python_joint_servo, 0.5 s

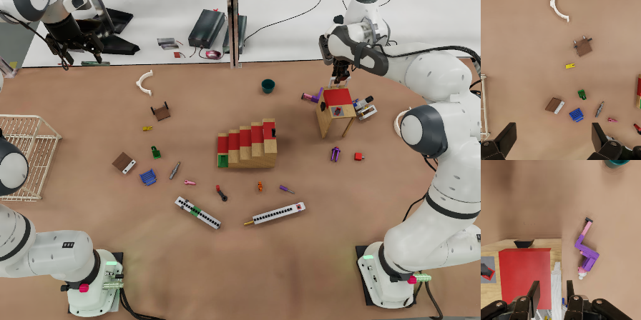R joints 2 31 10 -84 -5 113 -81, 687 -404 229, 0 0 -100, 100 8 0, 35. L joints 3 5 -11 -86 -1 89 -5, 571 469 462, -3 -5 -100, -1 -100 5, 88. Camera -157 -10 1206, 44 0 -90, -2 -100 -1
right.servo_j([0.034, 0.534, 0.170, -1.471, -0.094, 1.976, -1.419])
right.gripper.move(0.035)
left.servo_j([0.055, 0.086, -0.183, -1.501, -0.022, 1.546, -0.089])
left.gripper.move(0.088)

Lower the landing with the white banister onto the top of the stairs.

right.servo_j([0.033, 0.551, 0.169, -1.468, -0.094, 1.990, -1.416])
